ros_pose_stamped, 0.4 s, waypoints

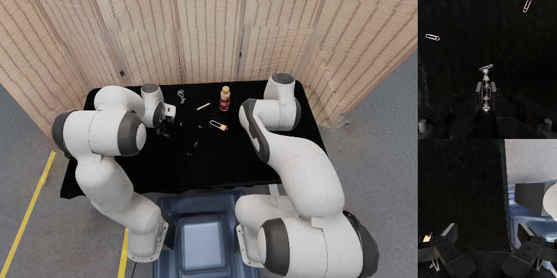R 319 -255 288, -5 -2 -100, -100 1 5, 85. L 455 231 100, -1 2 -100, -100 -2 1, 11. Camera -198 -44 1131, 51 2 -86, 4 -100 0
right_pose: {position: {x: 0.3193, y: -0.2552, z: 0.2877}, orientation: {x: 0.703, y: -0.711, z: -0.011, w: 0.026}}
right_gripper: {position: 0.0849}
left_pose: {position: {x: 0.4551, y: 0.2315, z: 0.1000}, orientation: {x: -0.715, y: 0.699, z: 0.011, w: 0.006}}
left_gripper: {position: 0.0110}

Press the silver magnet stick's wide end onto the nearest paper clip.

right_pose: {position: {x: 0.3192, y: -0.2551, z: 0.2877}, orientation: {x: 0.703, y: -0.711, z: -0.012, w: 0.026}}
left_pose: {position: {x: 0.4644, y: 0.2751, z: 0.0747}, orientation: {x: -0.685, y: 0.682, z: -0.181, w: -0.180}}
left_gripper: {position: 0.0000}
